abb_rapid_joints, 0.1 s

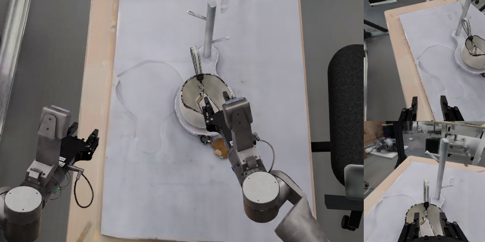R joints 17 29 -49 -100 37 18 -30, 527 -49 192, 89 31 -34, 33 -94 0, 35. L joints -17 74 51 -124 -74 16 30, 445 232 201, 77 -25 -59, -31 -95 0, 39. Camera 114 18 1183, 34 1 -94, 2 -100 0
T_ROB_R: MoveAbsJ [16.8,28.8,-49.0,-100.3,37.1,18.2,-30.1], vmax, fine, tool0;
T_ROB_R: g_MoveTo 35.0;
T_ROB_L: MoveAbsJ [-17.4,73.8,50.7,-123.9,-74.4,15.9,29.9], vmax, fine, tool0;
T_ROB_L: g_MoveTo 38.9;

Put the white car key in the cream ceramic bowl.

T_ROB_R: MoveAbsJ [15.0,29.6,-47.9,-102.7,36.9,19.0,-30.4], vmax, fine, tool0;
T_ROB_R: g_MoveTo 36.1;
T_ROB_L: g_MoveTo 39.6;
